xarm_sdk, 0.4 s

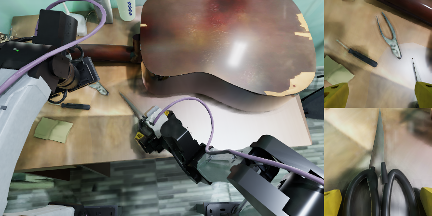R 271 26 17, 61 55 -57, 66 -75 -1, 84. L 345 219 191, 38 16 -91, 41 -91 1, 70. Camera 54 8 716, 37 -2 -93, -3 -100 2
right.set_servo_cartesian([271.3, 25.6, 17.1, -179.0, -55.2, 40.9])
right.set_gripper_position(752)
left.set_servo_cartesian([344.6, 219.4, 191.3, 179.4, -24.5, 24.4])
left.set_gripper_position(632)

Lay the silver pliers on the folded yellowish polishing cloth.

right.set_servo_cartesian([273.2, 23.7, 19.6, -180.1, -55.2, 41.0])
right.set_gripper_position(761)
left.set_servo_cartesian([372.0, 204.5, 144.8, 180.0, -24.7, 36.6])
left.set_gripper_position(583)
